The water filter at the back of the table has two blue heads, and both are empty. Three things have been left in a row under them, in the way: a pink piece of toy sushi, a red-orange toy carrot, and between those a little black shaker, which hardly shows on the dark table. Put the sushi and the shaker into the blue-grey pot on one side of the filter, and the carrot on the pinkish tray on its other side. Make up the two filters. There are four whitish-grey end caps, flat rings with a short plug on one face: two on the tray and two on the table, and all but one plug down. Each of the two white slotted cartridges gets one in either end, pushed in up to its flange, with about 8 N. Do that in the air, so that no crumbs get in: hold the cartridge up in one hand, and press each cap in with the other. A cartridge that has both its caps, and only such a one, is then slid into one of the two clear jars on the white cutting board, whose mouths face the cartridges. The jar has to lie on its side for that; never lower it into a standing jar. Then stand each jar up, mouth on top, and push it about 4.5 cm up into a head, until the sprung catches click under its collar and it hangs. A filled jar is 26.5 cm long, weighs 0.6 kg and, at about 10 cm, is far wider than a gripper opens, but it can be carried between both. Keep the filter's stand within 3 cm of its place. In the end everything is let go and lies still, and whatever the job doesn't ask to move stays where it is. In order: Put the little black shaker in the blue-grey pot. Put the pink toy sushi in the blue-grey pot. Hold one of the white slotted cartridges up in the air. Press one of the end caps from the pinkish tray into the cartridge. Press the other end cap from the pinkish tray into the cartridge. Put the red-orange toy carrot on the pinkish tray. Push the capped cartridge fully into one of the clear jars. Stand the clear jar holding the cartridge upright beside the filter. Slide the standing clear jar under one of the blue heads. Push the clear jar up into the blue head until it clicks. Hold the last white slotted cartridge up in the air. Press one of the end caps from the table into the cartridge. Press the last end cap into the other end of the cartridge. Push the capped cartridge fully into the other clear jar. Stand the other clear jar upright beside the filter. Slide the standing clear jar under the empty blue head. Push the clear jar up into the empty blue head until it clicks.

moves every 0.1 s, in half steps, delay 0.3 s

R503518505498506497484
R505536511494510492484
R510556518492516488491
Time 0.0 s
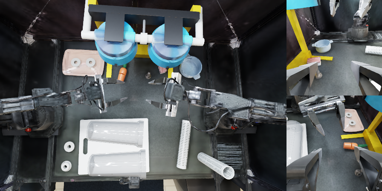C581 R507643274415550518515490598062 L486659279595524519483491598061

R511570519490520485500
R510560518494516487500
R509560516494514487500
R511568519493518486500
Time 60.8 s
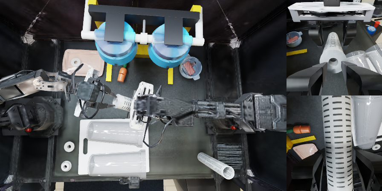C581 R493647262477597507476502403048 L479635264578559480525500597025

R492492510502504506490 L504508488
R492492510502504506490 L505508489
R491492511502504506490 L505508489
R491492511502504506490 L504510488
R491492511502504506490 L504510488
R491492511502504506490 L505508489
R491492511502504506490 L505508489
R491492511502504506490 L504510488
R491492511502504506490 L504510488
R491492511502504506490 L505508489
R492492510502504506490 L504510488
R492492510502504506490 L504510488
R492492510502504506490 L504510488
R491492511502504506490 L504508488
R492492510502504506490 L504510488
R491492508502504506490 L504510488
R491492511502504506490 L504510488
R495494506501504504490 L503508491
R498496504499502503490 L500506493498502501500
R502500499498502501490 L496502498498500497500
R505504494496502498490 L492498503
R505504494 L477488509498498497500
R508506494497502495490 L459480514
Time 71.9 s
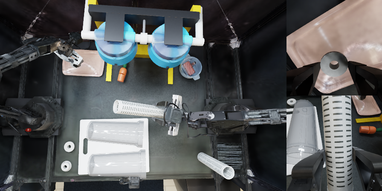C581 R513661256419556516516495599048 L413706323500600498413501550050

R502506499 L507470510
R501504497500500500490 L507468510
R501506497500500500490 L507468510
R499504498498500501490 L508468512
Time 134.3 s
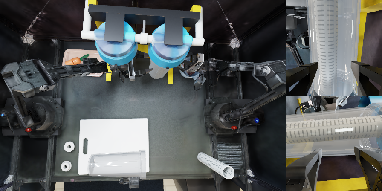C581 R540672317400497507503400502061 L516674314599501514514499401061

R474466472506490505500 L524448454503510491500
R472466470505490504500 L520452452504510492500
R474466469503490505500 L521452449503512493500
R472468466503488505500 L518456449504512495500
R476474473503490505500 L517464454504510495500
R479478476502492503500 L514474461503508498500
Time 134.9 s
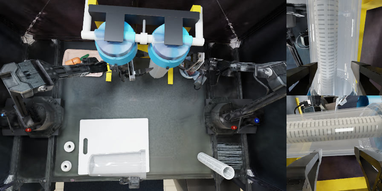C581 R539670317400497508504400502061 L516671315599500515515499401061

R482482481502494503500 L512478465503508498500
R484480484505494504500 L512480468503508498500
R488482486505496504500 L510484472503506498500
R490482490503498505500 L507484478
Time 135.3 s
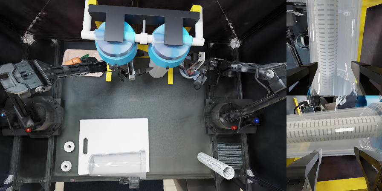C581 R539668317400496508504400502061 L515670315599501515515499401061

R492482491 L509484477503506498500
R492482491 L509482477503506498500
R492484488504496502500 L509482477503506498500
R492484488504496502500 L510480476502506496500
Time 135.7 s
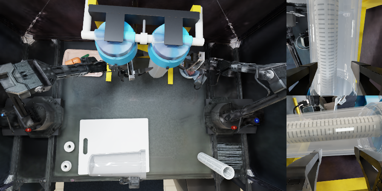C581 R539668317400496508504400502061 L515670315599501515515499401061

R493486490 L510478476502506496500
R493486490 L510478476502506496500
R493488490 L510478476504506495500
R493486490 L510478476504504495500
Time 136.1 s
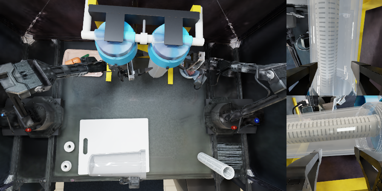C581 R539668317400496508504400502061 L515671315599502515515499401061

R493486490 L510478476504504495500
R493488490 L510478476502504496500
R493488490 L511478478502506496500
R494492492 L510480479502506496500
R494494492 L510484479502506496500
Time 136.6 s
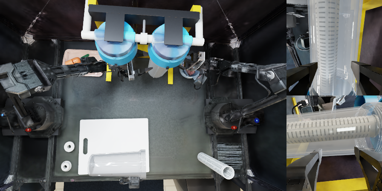C581 R539667317400496508505400501061 L515671315599502515515499401061

R494494492 L510484479502504496500
R494494492 L510484479502504496500
R493494493 L510484479503504498500
R494492492 L510484479503506498500
R494494492 L511482478502506496500
R494494492 L510484479502504496500
R494494492 L510484479502504496500
R494494492 L511484478502506496500
R490494482499496503500 L515480468501508494500
R488496472498492501500 L521480459501508494500
R486498466497490499500 L525478451500510493500
R482498459497488499500 L528476442500512493500
R481486465499488498500 L529460446502510492500
R480472470500488500500 L527444450502510492500
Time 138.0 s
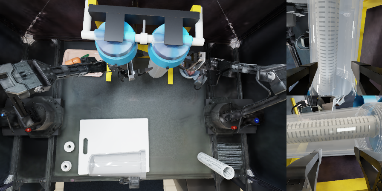C581 R539667317400495508505400502061 L515670314599501514515498401061

R479466473503488501500 L526436453504510492500
R477470474503488501500 L529438454504510492500
R479474476503490501500 L527442455504510492500
R479474476503490501500 L527444455503510493500
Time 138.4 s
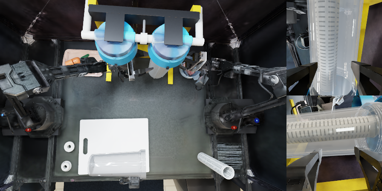C581 R539663316400495508505400503061 L515666313599500514514498401062

R475472474504488502500 L531438450503512491500
R471470472504486502500 L535436442504514488500
R472466473505488504500 L535436445504512488500
R472464473505488504500 L535430445505512489500
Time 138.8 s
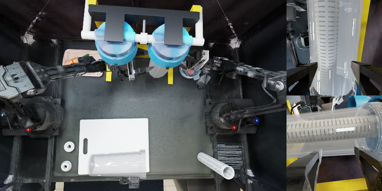C581 R539659316400495508505400503061 L515663313599500514514497401062

R471464476503488505500 L533430446505512489500
R471464476503490505500 L533430446504512488500
R471466476505490504500 L533436446505512489500
R473466478505490504500 L533436446505512489500
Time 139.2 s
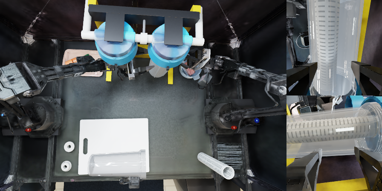C581 R539655316400494508506400503061 L515658313599499515515497401062

R471466476503490505500 L533436446503512491500
R473466478503490505500 L535436445502514489500
R473468478503490505500 L534438443503514491500
R473466478503488505500 L532436444504514488500
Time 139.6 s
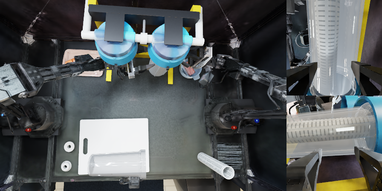C581 R539651316401493509507400502061 L515654313599498515515497401062

R473462478505490507500 L533432446505512487500
R472458480505490507500 L533426446505512487500
R474460479506490508500 L533430446505512487500
R473462478506488508500 L532430444507512485500
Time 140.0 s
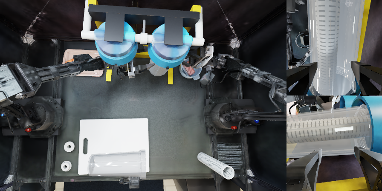C581 R539651316401494509506400504062 L515654313599499515515496401062

R473464478507488510500 L532428444506514484500
R473464478507488510500 L532428444506514484500
R473466478507488510500 L532430444506512484500
R473466478507488510500 L533430446506512484500
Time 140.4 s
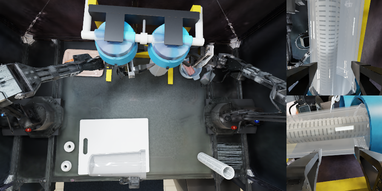C581 R539650316401495510506400505062 L515654313599500515515496401062

R474482476505488507500 L531452450505512489500
R477496477502488503500 L530470452504512492500
R477504477499488503500 L529482454504512495500
R478512479500488500500 L525492456505510497500
R481516479501490497500 L523498460503510498500
R481518479499490496500 L523502463502510499500
R485520481499492496500 L521504466502508499500
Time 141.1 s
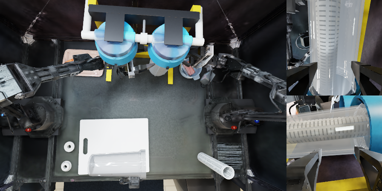C581 R539650316401494509507400505061 L515654313599500515515496401062

R485520486499492496500 L518506470502508499500
R488520486497494495500 L516504474502506499500
R490520490497494495500 L515508480
R493522493498496494500 L513510484501504502500
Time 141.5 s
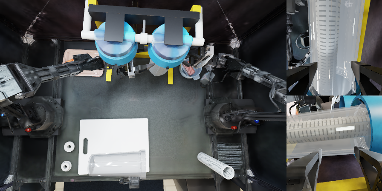C581 R539650316401494509506400504061 L515654313599500515515496401062

R494522495497496495500 L510512486
R494520495497496495500 L511512488
R494518495497498495500 L511512485
R494518495 L511512485
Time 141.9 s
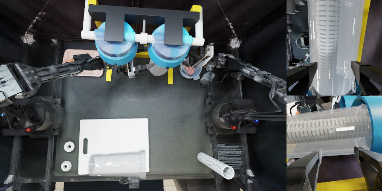C581 R539651316400495508506400504061 L515654313599500515515496401062

R495518496 L511512485
R494516495 L511512485
R494516495 L511510485
R494516495 L511510488
R494516495 L511508488
R494516495 L511510488
R494516495 L511510488
R494516495 L511510488
R494516495 L511510488
R494516495 L511510488
R494516495 L511510488
R494516495 L511510488
R494516495 L511510488
R501514497499496496500 L503508491
R508514497502498496500 L498506494502502503500
R531520503505500497500 L483506497504502502500
R553526510506502498500 L468502503506500501500
R574538512503504498500 L440510505
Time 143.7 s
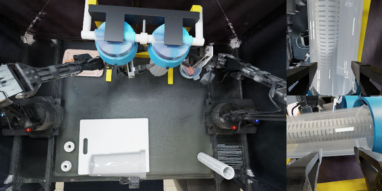C581 R539652315400496507504400503061 L515654313599500514514497401062

R584548510501504497500 L419520509
R574546505 L418526518501492502500
R547536487503496498500 L416524512492488503500
R523526470509488496500 L415522496483486504500
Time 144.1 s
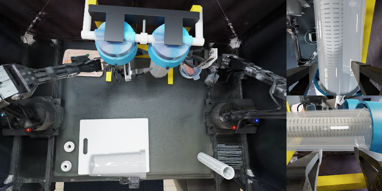C581 R548655314400496504504400498061 L510655308600499510510500400061

R508520470508488497500 L426516495484486501500
R494514460512484497500 L432510486477484501500
R481510448518480498500 L433506473468482503500
R482506452515482497500 L447506476472484505500
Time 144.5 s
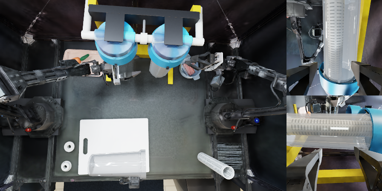C581 R553659310400498498503400492061 L498657304599500513513495401061

R480504446516480499500 L450510469469484504500
R481504440519478499500 L441512467465480505500
R485504450516482499500 L449512475471482503500
R485504447516482499500 L448516470469482504500
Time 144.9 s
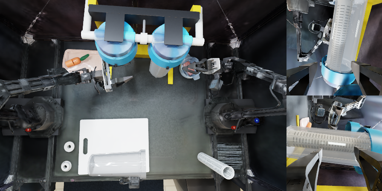C581 R549659302401500485503402482061 L490656298598502519519480404061

R486504441520478501500 L441516467465480505500
R490506454514482500500 L454516476470484506500
R493506447517480500500 L456520475468488507500
R493504437521476502500 L451524471461486510500
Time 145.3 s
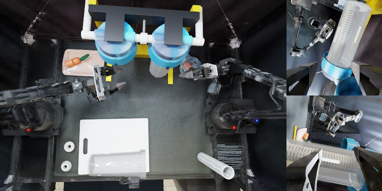C581 R545658291404502471507405470061 L482653289596505526526463411061

R493504422525472505500 L452524462455490512500
R495506419525470505500 L457526462451492514500
R499506421525470505500 L460528467454494517500
R503508423525468507500 L464530469453496520500
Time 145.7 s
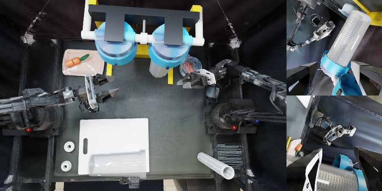C581 R542658280410505456515410459061 L476652280595512528530447421061

R507508425525468507500 L466532468454496522500
R510508426523468509500 L467530467455496523500
R515508427524470510500 L468528464455496523500
R518510427522468511500 L471522464455494523500
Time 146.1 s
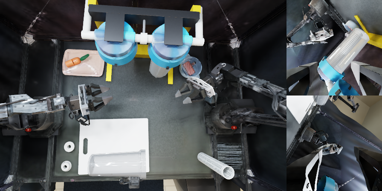C581 R542658265421510439529419449061 L470652272594525522534430437061

R520510430522468511500 L472520466457492525500
R523510431521468512500 L472520463457492525500
R527510433521468512500 L473518460460490527500
R530512438519468514500 L473518460464492529500
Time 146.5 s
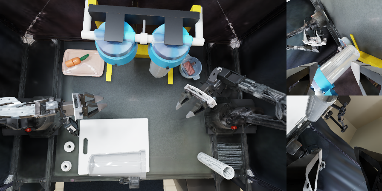C581 R544658251435515425546430446061 L465653263591540513542420458061

R534512440520468515500 L471518462468492531500
R535512442519468516500 L472518463464488532500
R538512445517468518500 L472516459464488532500
R540512448516468516500 L471516457465488534500
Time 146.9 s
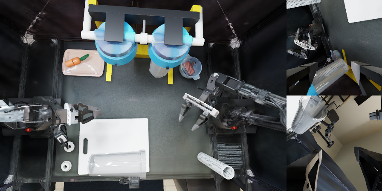C581 R549658239451520415564443449061 L460653254584554504553418478061

R543514449516468516500 L471516457467486537500
R543514453515468519500 L469516455468484539500
R545514457515466519500 L470516453471484539500
R547514458514466520500 L469518451475484541500
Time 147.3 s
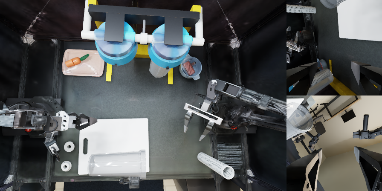C581 R556659228467526409580456459061 L454653245574567494567426498061

R549514462512466518500 L470518450478484542500
R548514464511466519500 L469518448480482545500
R549516469511466519500 L464524452485480545500
R550516470511466519500 L460532452489478544500
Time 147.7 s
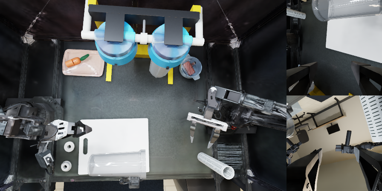C581 R564660220485531406592471475061 L448653234560579486580442515061

R550514473509466520500 L456546460493476543500
R549514476506466520500 L453558467498474543500
R531512486503480512500 L469548483502480530500
R526510489501482509500 L467554491503480525500
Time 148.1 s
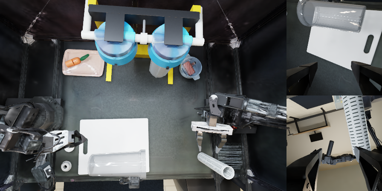C581 R574662213502537407599485496061 L440656224542589482588464530061

R527508486498480511500 L461566496504476527500
R529506485498480511500 L458572495506478527500
R519506489498484508500 L453578496508478529500
R513506494499490506500 L451584500509474528500
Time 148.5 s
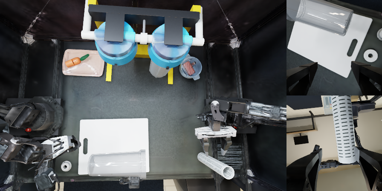C581 R580662210512539409599494511061 L434663219532593484588477541061

R509506496498492504500 L453582498508476526500
R503506498 L453584498511476526500
R500506500 L450584498511474526500
R497506502 L448580499513474525500
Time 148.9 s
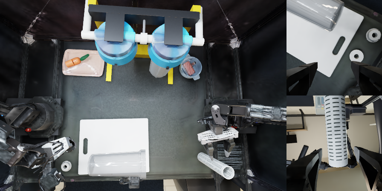C581 R584662208519539410598499520061 L426673216521597488585488552061

R495506503 L450582501511476524500
R495506503 L453580503513478523500
R495506503 L460574506512480521500
R495504503 L474552511510486515500
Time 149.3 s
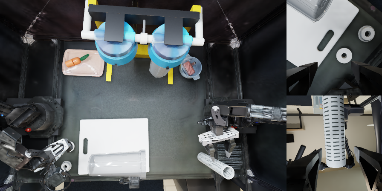C581 R584662207520539410598499522061 L418685213511599492578496563061

R495504503 L483546514508490512500
R497502502 L489546515508492509500
L487548516508492509500
L487544516508492509500
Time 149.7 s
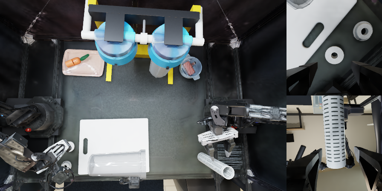C581 R584663208520539410598499521061 L413693211505600495574500568061

L490538517507494507500
L492528520507494507500
L492526520507494507500
L494528519507494507500
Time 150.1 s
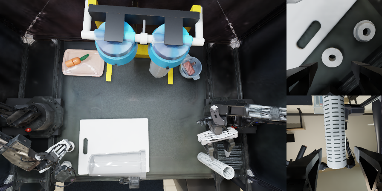C581 R584663208520539410598499521061 L413698211503600495572501569061

L494532519509494506500
L495532521509496506500
L493528522507496507500
L493522522507496507500
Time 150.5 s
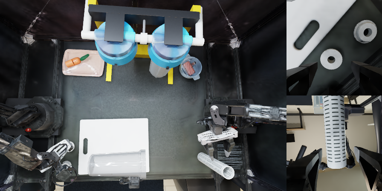C581 R584663208520539410598499521061 L412700210503600495572501570061

L493516522507496507500
L495516521509496506500
L496514522508496504500
L494514523508496504500
